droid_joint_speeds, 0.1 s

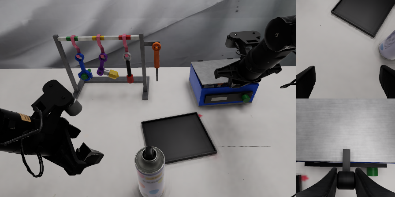R joints 7 107 -79 -4 37 5, 469 -244 117, 46 4 -89, 8 -100 0, 22. L joints -24 74 -36 -30 28 45, 252 142 137, 41 -40 -82, -70 -71 0, 84. Camera 16 -12 480, 73 4 -68, 1 -100 -5

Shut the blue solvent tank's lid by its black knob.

[-0.02, 0.09, 0.02, 0.06, -0.02, -0.10, 0.89, 0.00, 0.00, 0.00, 0.00, 0.00, 0.00, 0.15]
